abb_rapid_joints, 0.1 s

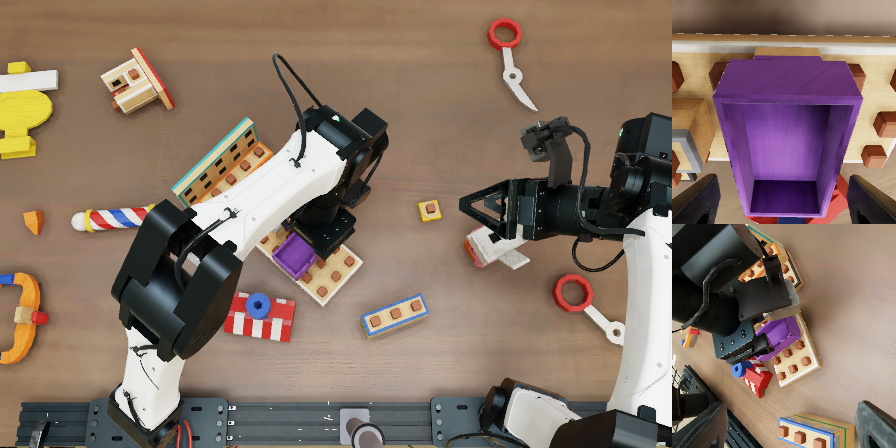R joints -18 79 70 -76 -53 -25, 263 -190 235, 29 74 -60, 29 -67 -68, 65. L joints -39 121 95 -80 -1 3, 262 36 74, -20 18 -96, -67 -74 0, 63. Camera 32 -2 896, 29 -1 -96, 0 -100 1
T_ROB_R: MoveAbsJ [-17.7,78.5,69.5,-76.3,-53.1,-25.0], vmax, fine, tool0;
T_ROB_R: g_MoveTo 64.8;
T_ROB_L: MoveAbsJ [-39.3,120.6,95.4,-80.2,-1.0,2.6], vmax, fine, tool0;
T_ROB_L: g_MoveTo 62.9;

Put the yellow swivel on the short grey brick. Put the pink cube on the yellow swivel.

T_ROB_R: MoveAbsJ [-12.5,79.4,67.5,-68.9,-44.0,-18.0], vmax, fine, tool0;
T_ROB_L: MoveAbsJ [-34.5,111.8,92.6,-83.1,-1.0,0.1], vmax, fine, tool0;
T_ROB_L: g_MoveTo 63.3;
